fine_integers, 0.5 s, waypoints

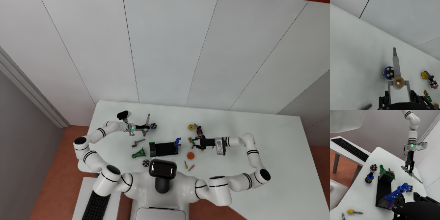R 318 -180 235, 10 85 -52, 87 18 47, 30. L 437 160 129, 36 -53 -77, 5 -81 58, 52. Camera -161 6 1423, 51 2 -86, 8 -100 3
31759,-18009,23513,-12784,-20603,-12377,2957,43695,16011,12882,24943,2100,4442,5186

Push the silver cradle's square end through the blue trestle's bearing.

30510,-18995,29829,-9328,-17913,-18635,3008,35938,2220,23180,20324,3934,-441,1110
